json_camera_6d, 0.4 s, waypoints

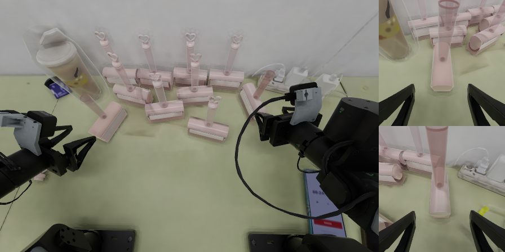R 219 -34 412, -17 -52 84, 98 -19 8, 76. L -279 23 390, 34 -48 81, 92 35 -18, 74. Camera 451, -1 -43 -90
{"right": {"position": [0.219, -0.034, 0.412], "rotation": [-0.116, -0.836, -0.537, 0.979, -0.186, 0.078], "gripper": 0.076}, "left": {"position": [-0.279, 0.023, 0.390], "rotation": [0.198, -0.806, -0.558, 0.918, 0.352, -0.184], "gripper": 0.074}}

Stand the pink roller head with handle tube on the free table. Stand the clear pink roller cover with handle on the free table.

{"right": {"position": [0.210, -0.052, 0.452], "rotation": [-0.118, -0.826, -0.551, 0.977, -0.195, 0.083], "gripper": 0.069}, "left": {"position": [-0.272, 0.003, 0.433], "rotation": [0.208, -0.798, -0.565, 0.927, 0.346, -0.148], "gripper": 0.074}}
